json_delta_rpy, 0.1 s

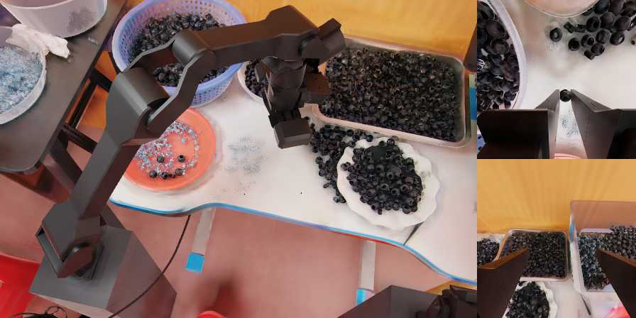R 349 -309 298, 79 -2 -61, -1 -100 2, 86. L 336 11 34, 0 1 -100, -91 -42 0, 11. Camera -123 -3 712, 47 10 -88, 21 -98 0

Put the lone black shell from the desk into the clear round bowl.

{"left": {"position": {"x": -0.1, "y": 0.6, "z": 5.9}, "rotation": {"roll": -0.3, "pitch": -1.6, "yaw": -2.4}, "grip": 0.00}}
